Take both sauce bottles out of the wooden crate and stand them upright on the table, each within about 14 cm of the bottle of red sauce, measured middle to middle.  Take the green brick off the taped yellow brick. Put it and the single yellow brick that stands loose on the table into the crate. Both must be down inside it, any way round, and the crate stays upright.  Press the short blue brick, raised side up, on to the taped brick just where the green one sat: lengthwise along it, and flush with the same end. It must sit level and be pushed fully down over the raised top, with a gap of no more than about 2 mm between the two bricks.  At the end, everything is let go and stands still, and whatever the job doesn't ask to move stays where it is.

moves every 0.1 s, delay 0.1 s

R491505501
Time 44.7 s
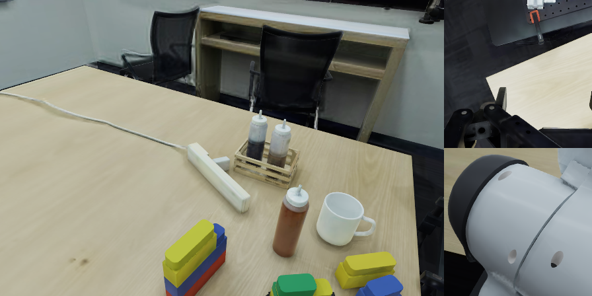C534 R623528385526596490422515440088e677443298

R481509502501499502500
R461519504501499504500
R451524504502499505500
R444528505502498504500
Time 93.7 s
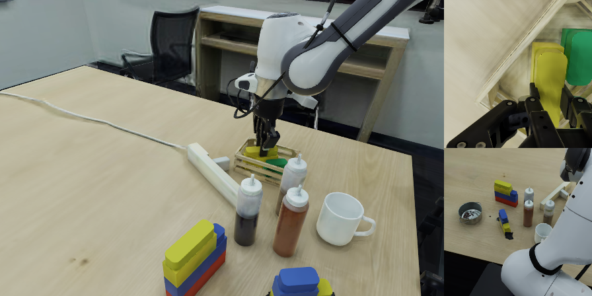C534 R532610405500600500522500403026e616474359

R499502501
hold
hold
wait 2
R500500500500500500514
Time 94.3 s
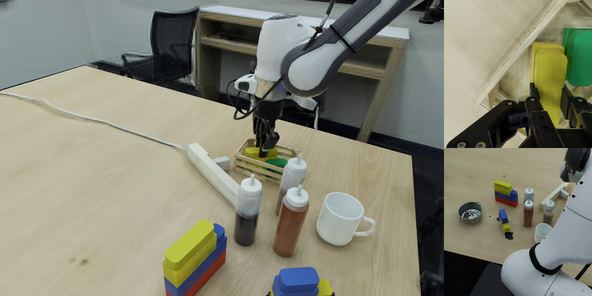C534 R532610405500600500522500403026e616474359

R500499500500500500512
R500499500500500500512
R500499500500500500505
hold
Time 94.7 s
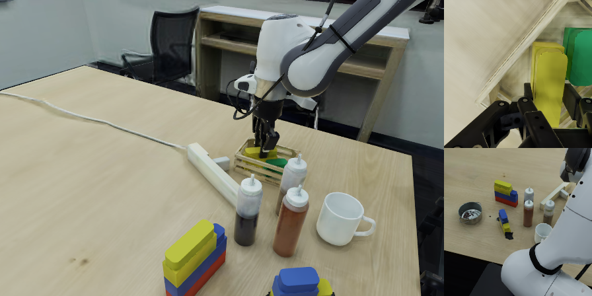C534 R532610405500600500522500403038e616474359

hold
R500491499
R500483499
R501464499
R501453499
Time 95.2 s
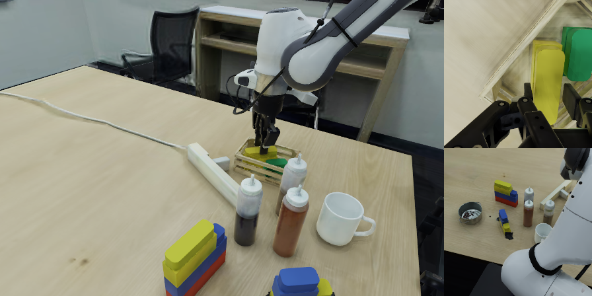C534 R532605405500600501522501403038e617472357

R502453499
R501462498
R500478498
R500486499
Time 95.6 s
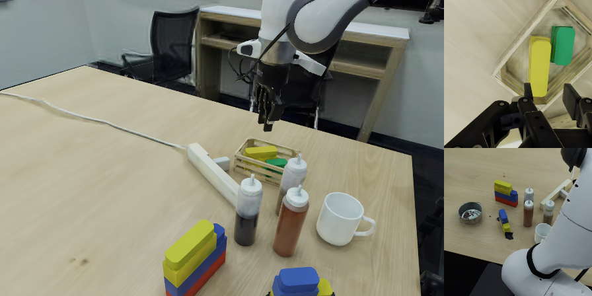C534 R532588405501600501522501402038e622464352

R500494499
hold
hold
hold
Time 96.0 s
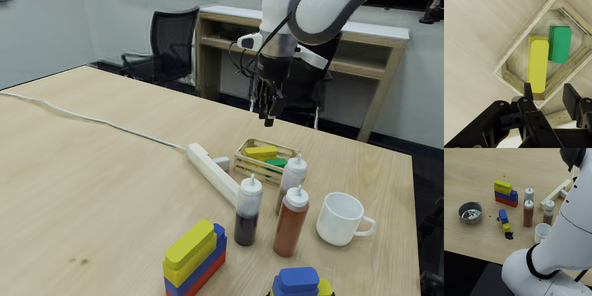C534 R532585405501600501522500402038e623463351

hold
hold
hold
hold
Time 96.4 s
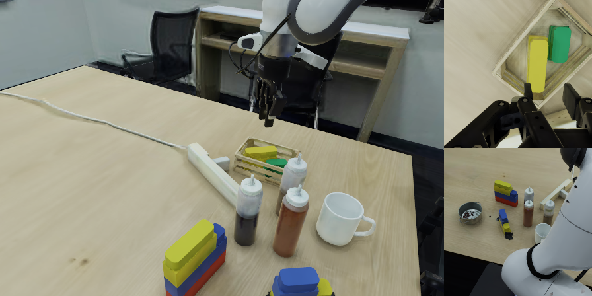C534 R532585405500600500522500403038e623463352

hold
hold
hold
hold
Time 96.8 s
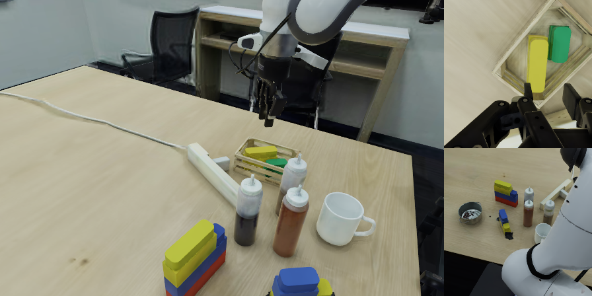C534 R532585405500600500522500403038e623463352

hold
hold
hold
hold
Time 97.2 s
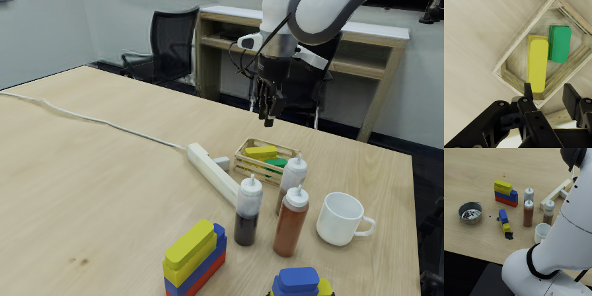C534 R532585405500600500522500403038e623463352

done
